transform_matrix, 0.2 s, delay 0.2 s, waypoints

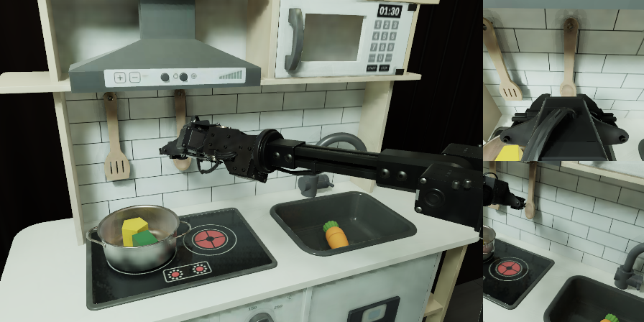R 432 135 153, 93 -3 -36, -2 -100 1, 33. Camera -102 290 358, 84 -40 -38, -42 -91 4
matrix: 0.365 -0.024 0.931 0.432 -0.001 -1.000 -0.025 0.135 0.931 0.008 -0.365 0.153; gripper: 0.033

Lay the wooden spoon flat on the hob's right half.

matrix: 0.343 -0.033 0.939 0.443 0.000 -0.999 -0.035 0.130 0.939 0.012 -0.343 0.154
